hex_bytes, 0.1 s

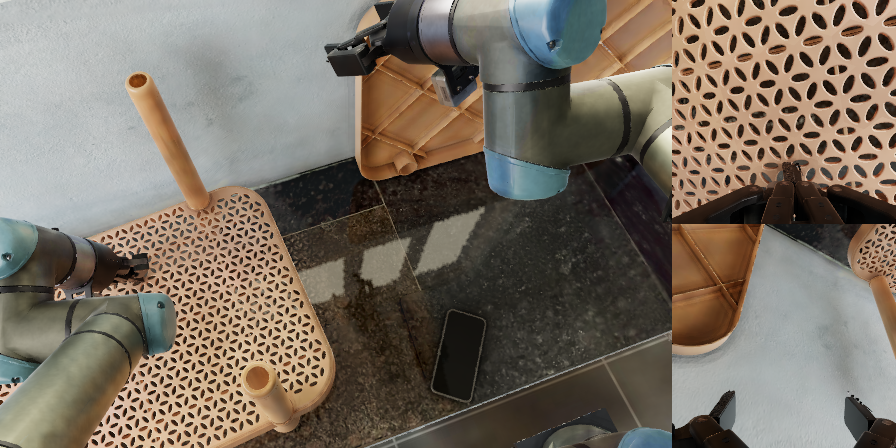R 23 513 505, -53 63 57, -71 4 -70, 88. L -347 877 306, 17 96 22, -96 21 -20, 0. Camera 1023, 0 91 42, 100 0 0

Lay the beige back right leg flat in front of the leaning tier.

7C499A9027877967CB000800800800800800800FFD
